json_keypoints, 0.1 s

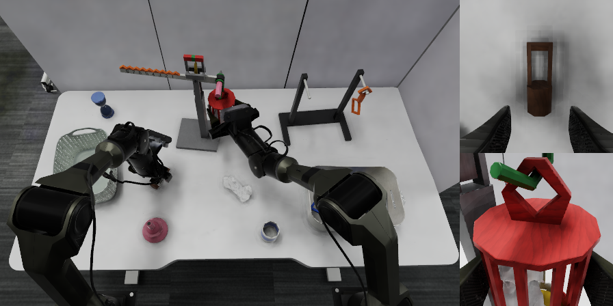R 503 31 163, 86 48 -16, 48 -87 1, 70. L 339 229 57, -1 0 -100, -47 -88 0, 47. Camera -1 11 857, 46 0 -89, -1 -100 0
{"right": {"points": [399.0, -26.1, 182.2, 480.8, 70.3, 162.3, 524.3, -8.0, 162.9]}, "left": {"points": [339.9, 228.9, 177.0, 322.9, 199.8, 57.1, 354.4, 258.7, 56.9]}}

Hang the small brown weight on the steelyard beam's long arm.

{"right": {"points": [399.0, -26.1, 182.3, 490.6, 52.9, 162.6, 514.7, 9.5, 163.0]}, "left": {"points": [338.7, 230.1, 161.4, 322.7, 199.4, 41.6, 354.7, 259.3, 41.2]}}
